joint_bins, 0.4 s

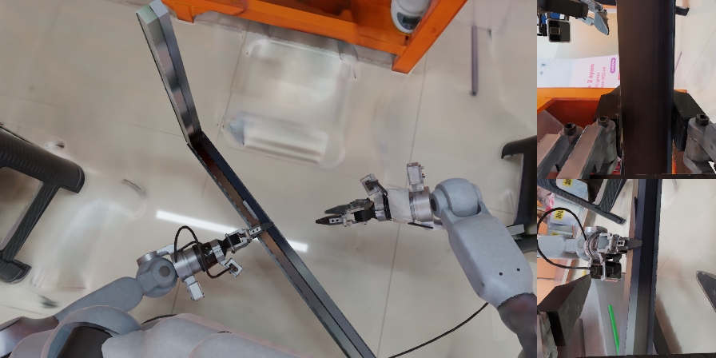R joints 13 39 -76 79 82 -41 -64, 377 -78 367, -36 82 -45, 49 -24 -84, 85. L joints 88 -52 2 -98 77 -7 -34, 326 31 290, 70 -71 1, -2 -3 -100, 29. Camera 146 51 1551, 22 2 -97, 33 -94 6

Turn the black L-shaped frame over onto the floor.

158 141 87 122 141 129 102 214 107 120 135 144 153 128 84 0
